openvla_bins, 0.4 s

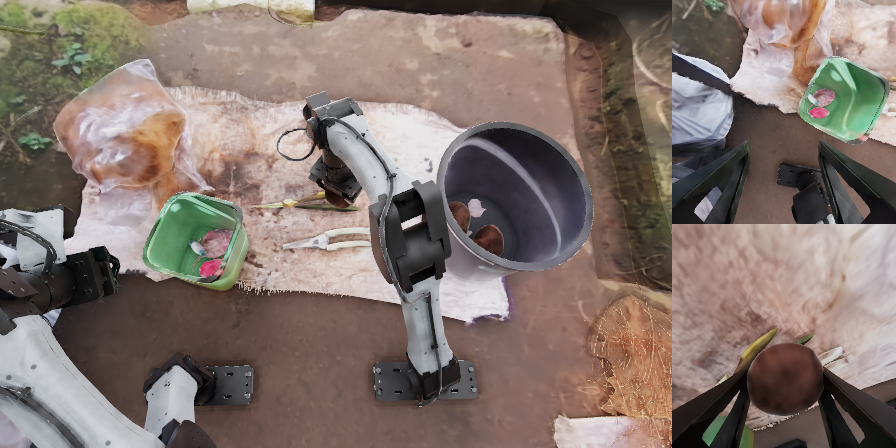R 9 -70 865, 4 41 91, 83 50 -26, 63. L -374 69 590, -12 -10 99, 97 -22 10, 73. Camera 850, 2 -35 -94

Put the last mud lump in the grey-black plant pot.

160 114 46 164 114 114 61 128 128 128 128 128 128 189
